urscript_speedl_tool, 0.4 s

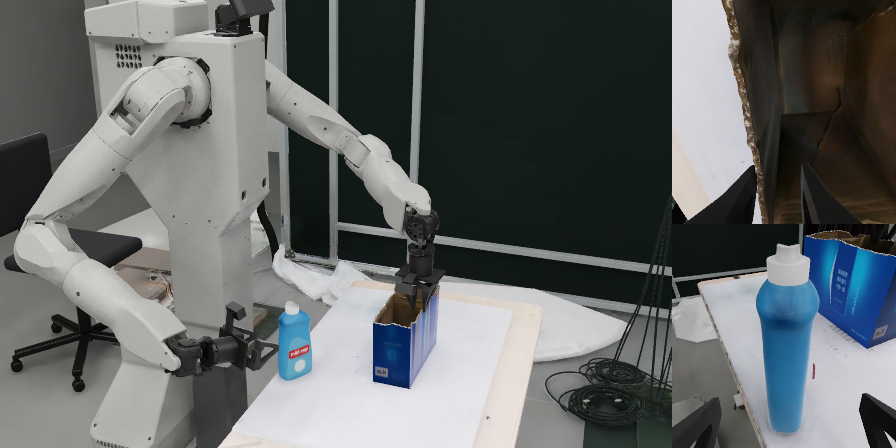R -168 843 1514, 73 18 66, 68 -1 -74, 85. L 200 795 1605, 1 100 3, -88 -1 47, 26. Camera 965, 0 34 94, 100 0 0

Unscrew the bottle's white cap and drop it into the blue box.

speedl(in_tool([-0.054, -0.009, 0.079, -0.06, 0.00, 0.02]), a=5) # right
rq_move(42) # right
speedl(in_tool([0.023, 0.032, -0.099, 0.03, 0.09, 0.27]), a=5) # left
rq_move(139) # left
